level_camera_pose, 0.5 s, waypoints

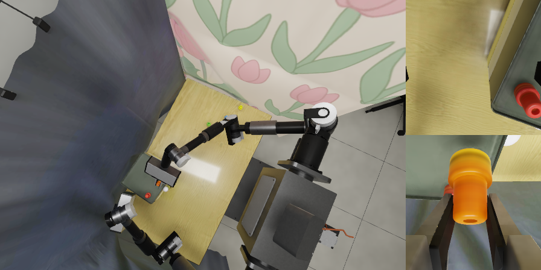R -219 1080 -118, -32 77 -56, 88 2 -47, 17. L -345 1065 -221, -9 99 -6, 24 9 97, 81. Camera 1359, 0 99 12, 100 0 0
R445770221468577444588502453017 L414766195491599494524509597081

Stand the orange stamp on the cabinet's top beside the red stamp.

R435776213463575445583500445000 L414766195491599493524509597082
